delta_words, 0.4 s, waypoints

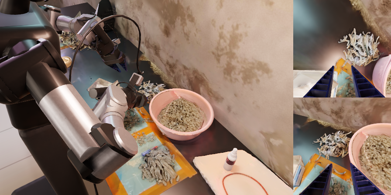R -18 692 751, 40 50 76, 86 7 -50, 40. L -124 699 960, 44 88 19, 88 -38 -29, 39. Camera 839, 0 68 73, 100 0 0

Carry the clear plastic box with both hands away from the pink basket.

R left 127 down 26 away 31 tipnear 11 ccw 22 tipright 6 open 1 L left 121 down 15 away 34 tipnear 12 ccw 24 tipleft 9 open 1
